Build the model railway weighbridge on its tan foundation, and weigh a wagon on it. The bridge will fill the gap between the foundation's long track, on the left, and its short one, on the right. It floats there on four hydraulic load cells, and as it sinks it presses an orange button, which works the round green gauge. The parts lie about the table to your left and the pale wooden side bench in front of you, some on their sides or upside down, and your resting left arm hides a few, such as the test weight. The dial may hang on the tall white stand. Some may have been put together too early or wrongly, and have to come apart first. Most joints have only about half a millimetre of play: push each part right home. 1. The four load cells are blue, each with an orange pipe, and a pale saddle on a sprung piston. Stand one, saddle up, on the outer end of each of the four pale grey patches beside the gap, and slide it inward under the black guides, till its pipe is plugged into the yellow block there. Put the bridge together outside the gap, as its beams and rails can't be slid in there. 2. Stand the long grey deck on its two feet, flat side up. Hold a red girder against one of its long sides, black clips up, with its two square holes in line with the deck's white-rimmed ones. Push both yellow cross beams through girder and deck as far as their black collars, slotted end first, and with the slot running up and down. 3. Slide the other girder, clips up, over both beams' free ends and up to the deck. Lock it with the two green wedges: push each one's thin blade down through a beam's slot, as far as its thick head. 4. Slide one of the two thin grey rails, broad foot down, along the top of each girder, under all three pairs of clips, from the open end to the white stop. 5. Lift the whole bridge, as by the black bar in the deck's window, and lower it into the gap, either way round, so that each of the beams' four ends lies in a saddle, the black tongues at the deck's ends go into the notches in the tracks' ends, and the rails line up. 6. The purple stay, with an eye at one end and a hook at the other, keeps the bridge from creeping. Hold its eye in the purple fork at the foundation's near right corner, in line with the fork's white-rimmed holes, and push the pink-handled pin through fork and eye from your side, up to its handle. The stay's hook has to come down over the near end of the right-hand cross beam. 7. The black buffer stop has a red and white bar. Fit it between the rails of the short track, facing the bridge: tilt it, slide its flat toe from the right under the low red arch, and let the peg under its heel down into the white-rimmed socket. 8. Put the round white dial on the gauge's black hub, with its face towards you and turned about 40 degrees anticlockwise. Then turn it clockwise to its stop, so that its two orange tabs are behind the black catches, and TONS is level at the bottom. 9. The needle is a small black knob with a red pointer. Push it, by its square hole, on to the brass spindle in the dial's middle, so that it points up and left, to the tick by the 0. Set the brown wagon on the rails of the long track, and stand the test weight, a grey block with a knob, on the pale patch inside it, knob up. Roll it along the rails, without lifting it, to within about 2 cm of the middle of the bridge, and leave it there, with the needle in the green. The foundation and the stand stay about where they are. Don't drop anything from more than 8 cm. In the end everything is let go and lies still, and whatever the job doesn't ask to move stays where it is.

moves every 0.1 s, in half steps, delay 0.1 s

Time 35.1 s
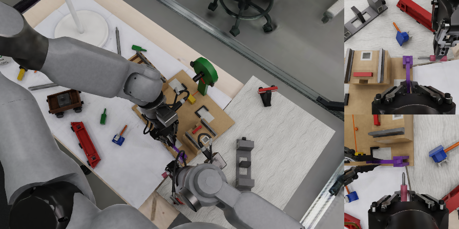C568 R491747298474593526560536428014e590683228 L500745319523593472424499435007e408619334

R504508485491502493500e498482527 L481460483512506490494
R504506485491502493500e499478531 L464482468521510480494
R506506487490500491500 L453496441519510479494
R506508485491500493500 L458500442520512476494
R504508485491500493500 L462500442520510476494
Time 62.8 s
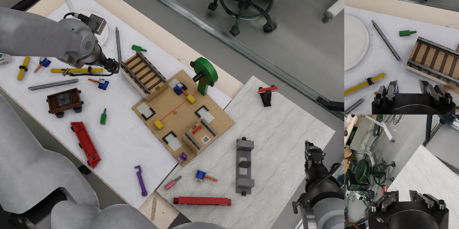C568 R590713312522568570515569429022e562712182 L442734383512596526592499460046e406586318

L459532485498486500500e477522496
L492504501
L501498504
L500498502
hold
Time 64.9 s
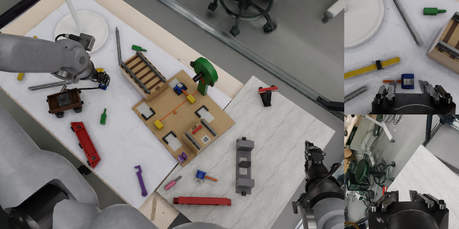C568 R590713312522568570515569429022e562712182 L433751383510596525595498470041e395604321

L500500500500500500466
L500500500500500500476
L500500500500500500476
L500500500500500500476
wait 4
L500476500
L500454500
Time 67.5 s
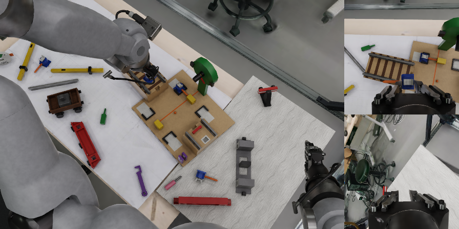C568 R590713312522568570515569429022e562712182 L481714368512596525579506439025e429569315

L509502492
hold
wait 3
L509502503e511502504
L530516507502504502490e536508518
L560536508502510502490e567522537
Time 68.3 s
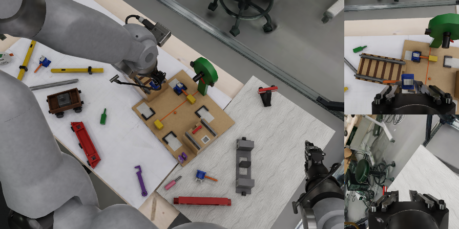C568 R590713312522568570515569429022e562712182 L485715365512596524577506437025e435569317

L591558499502514502490e592538551
L615580482500516500490e607556559
L626596456495516497490e613572558
L627604436491516493490e606582551
L615598424489514494490e592584541
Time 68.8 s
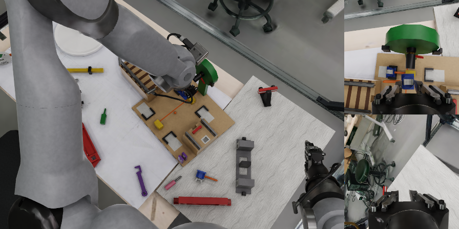C568 R590713312522568570515569429022e562712182 L512733361516596523569505428025e457580328

L591580428491508493490e570574531
L556550450493504495490e541548517
L520522476e517520507
L506504497
hold
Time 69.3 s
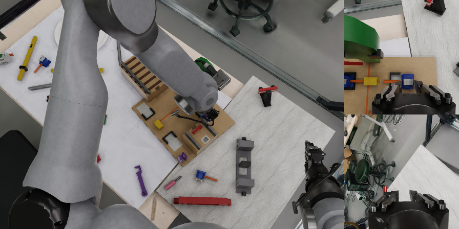C568 R590713312522568570515569429022e562712182 L528747349521596516565498424025e471594335

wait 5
L500510498502500500490
L499520496
L497516494e481528517
L498508500e469524520
hold
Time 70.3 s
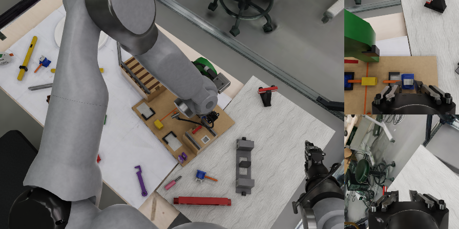C568 R590713312522568570515569429022e562712182 L528749349521596517565499424025e470596336

L496502503
L493500505e473514511
L491500508e468516514
L491502508
L495500505
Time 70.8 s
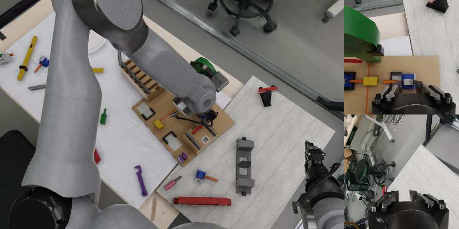C568 R590713312522568570515569429022e562712182 L527749350521596517565499424025e464599339

L493500507
L490500510e475510508
L490500510e473514509
L490500512
L487500516
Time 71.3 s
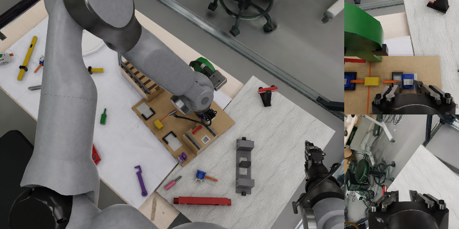C568 R590713312522568570515569429022e562712182 L527749350522596516565498424025e460601340

L489500516
L488500514
L490500512e488504502
L490500512e488504502
L492500512
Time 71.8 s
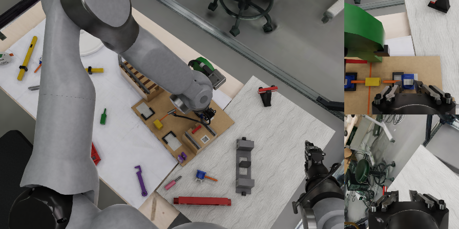C568 R590713312522568570515569429022e562712182 L526750351522596515565497424025e459602340

L491500510
L493498509
L497498505
hold
hold
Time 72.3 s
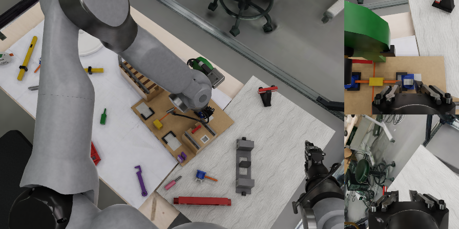C568 R590713312522568570515569429022e562712182 L525750353521596517565499424025e458602341

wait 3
L498498502502500500514
L495498507500500500507
L497500505500500500505
L493504505
L491504506
L490504504e485508505
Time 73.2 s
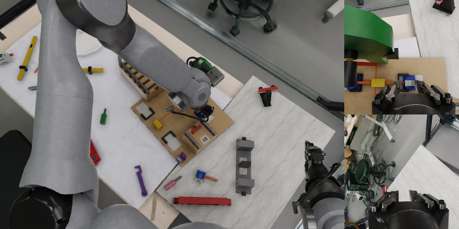C568 R590713312522568570515569429022e562712182 L524749354521596517565499424033e457601341

L491504506e483508505
L492504503
L494504503
L496504499
L498504498
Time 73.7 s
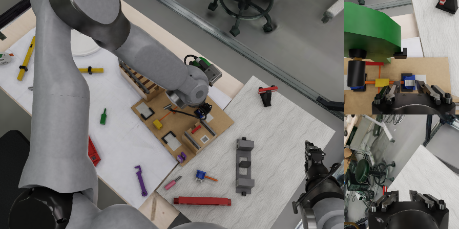C568 R590713312522568570515569429022e562712182 L523749355521596517565499424033e455602341

L498504498
L496504499
L496504499
L498504498
L498504498
L498504500
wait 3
L495476493
L492452487
L487430486
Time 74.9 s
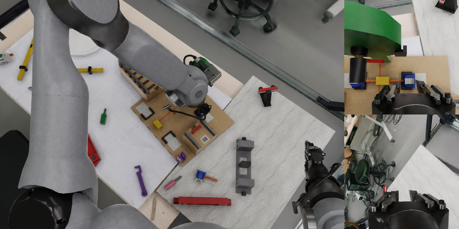C568 R590713312522568570515569429022e562712182 L522746354521596517565499424033e452600340

L485420484
L467410499498500498515
L451404512500500498515
L445402524502500498510
L443402520
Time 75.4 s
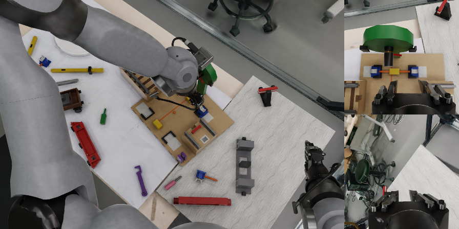C568 R590713312522568570515569429022e562712182 L512725355520597516565499424045e436589333

L468440514
L497478505
L501498494
L501500496
L501500496
L501498496
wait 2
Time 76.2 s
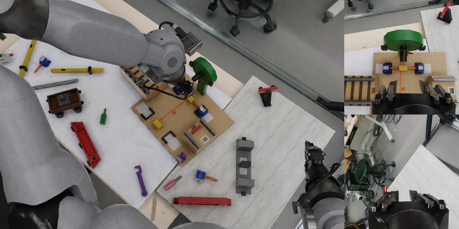C568 R590713312522568570515569429022e562712182 L507716357521596517565499424046e424584327

hold
L499500506e500498498
L490500524504502497500e497494494
L474498549510504498500e494486487
L457496568512506498500e491478481
L442492579514508500500e489472473
L419490585515510504500e487470470
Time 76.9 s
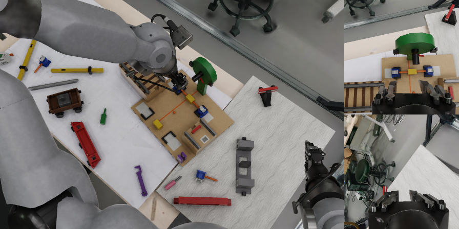C568 R590713312522568570515569429022e562712182 L501715366524595521560502420046e422581324

L402488578513514506500e484468464
L382488571510514509500e481468461
L367488555506514511500e481470461
L355486541502514514500e481472459
L351488521498512514500e481474461
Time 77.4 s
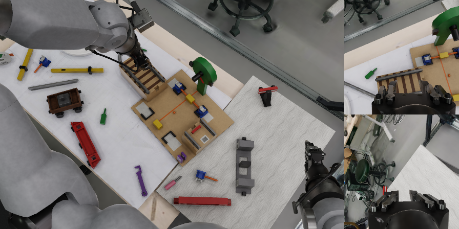C568 R590713312522568570515569429022e562712182 L474713382522595524546512412046e418574316

L360488510496510515500e482478465
L376490497494508515500e485484470
L404490496496504511500e488488478
L441494498497502507500e493492485
L476496502e497496494
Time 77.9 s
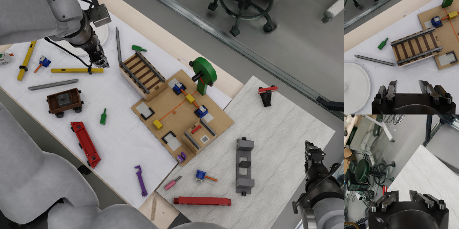C568 R590713312522568570515569429022e562712182 L445711381512598518537512408046e414570308

L494496503
L498496502
hold
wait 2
L498502513502502500500e501504506
L489512542506510501500e504516522
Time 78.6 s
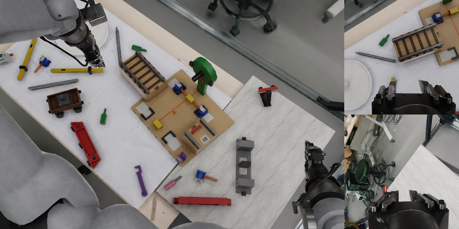C568 R590713312522568570515569429022e562712182 L443710382512598518536513408046e414570309

L474528575511522504500e507532543
L458542598511532506500e508550559
L437556604510540510500e508566570
L405568599507546517500e504578570
L377576576502548522500e499586565
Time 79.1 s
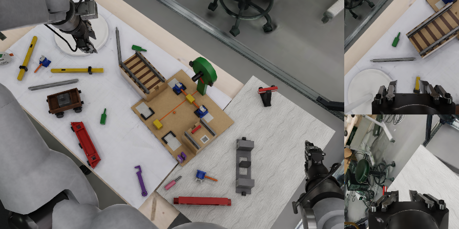C568 R590713312522568570515569429022e562712182 L433720402512597523507522403046e415581320

L348578550494546525500e493590556
L329572523487544529500e489590544
L320558502485540531500e485582533
L332540488483532529500e483568521
L363524481484520523500e486552513
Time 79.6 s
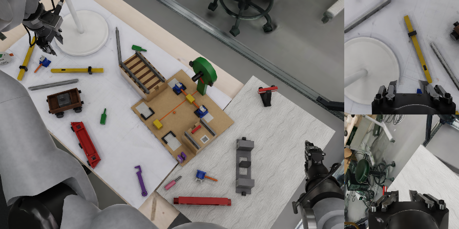C568 R590713312522568570515569429022e562712182 L394738408496599510461508408046e413601332

L415510490492512514500e491532508
L467504497497504507500e496512503
L494502501
hold
hold
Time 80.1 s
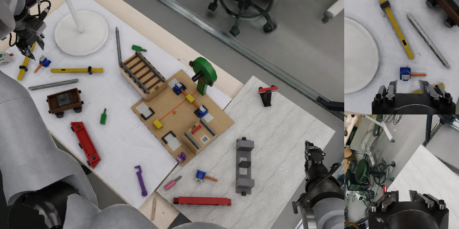C568 R590713312522568570515569429022e562712182 L380740405488599504454498411046e411608334

hold
L499518504500502500500
L499532508
L499530504
L499524504
L501522504502502498500e487520498
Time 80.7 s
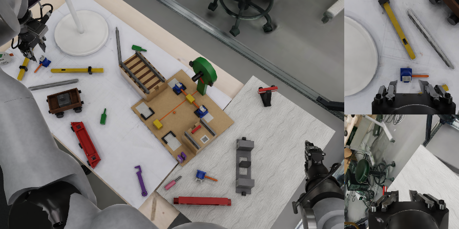C568 R590713312522568570515569429022e562712182 L379745406487599504453498412046e411612335

L501520504e485518496
L503512504
L501508504
L498510502
L500512502
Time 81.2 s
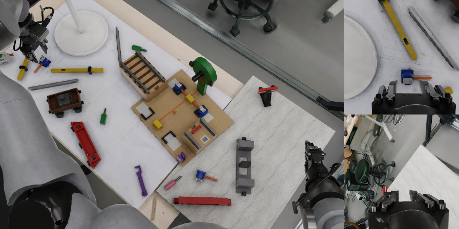C568 R590713312522568570515569429022e562712182 L379749407488599505452499412046e409615335

L500512502
L500512502
L502508500e489508496
L502504500e489504496
L505500503500500498460
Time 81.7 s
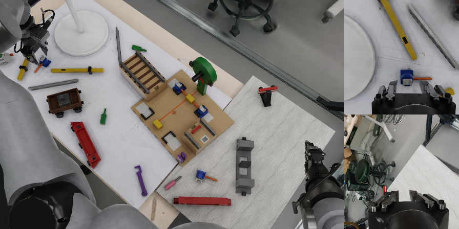C568 R590713312522568570515569429022e562712182 L378751407488599505452498412046e409618335

L505500503500500500460
L502500502500500500466
L504500501500500500475
L502500500500500500475
L502500500500500500475
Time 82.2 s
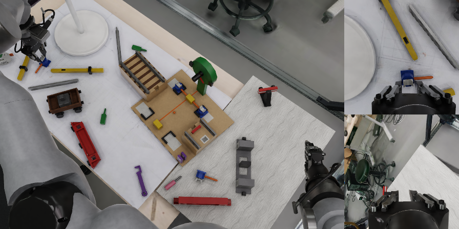C568 R590713312522568570515569429022e562712182 L379752407488599505452498412026e409618335

hold
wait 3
L502470500
L504442497
L529428491
L551430477
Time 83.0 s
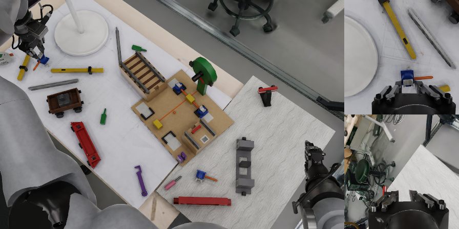C568 R590713312522568570515569429022e562712182 L380744406487599505453498412026e408612333

L566448469
L563466463
L560476461
L563482465500498498490
L567486464
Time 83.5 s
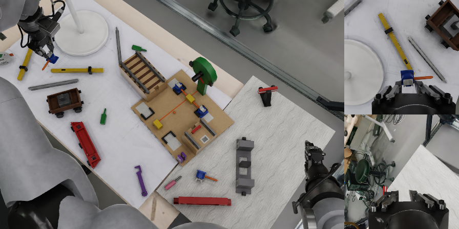C568 R590713312522568570515569429022e562712182 L394733399487599505453499412026e411595328

L567490462498496498490
L565492463498490500490
L567496462500486500490
L571496464500484498490
L571498464498480498490
